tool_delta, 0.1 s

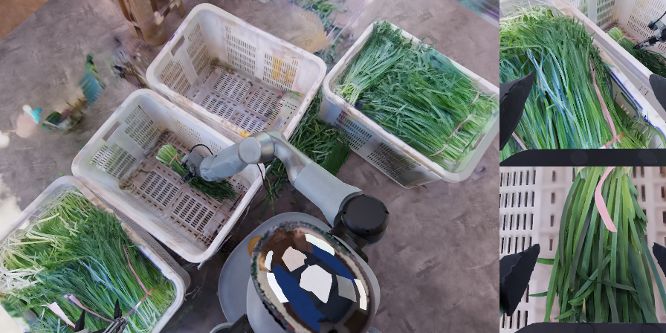R -299 1384 375, -50 84 22, 56 12 82, 91. L -421 907 -152, -26 60 75, 95 2 32, 92. Camera 1486, 0 96 27, 100 0 0

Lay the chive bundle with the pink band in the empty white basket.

R513498478500500500501
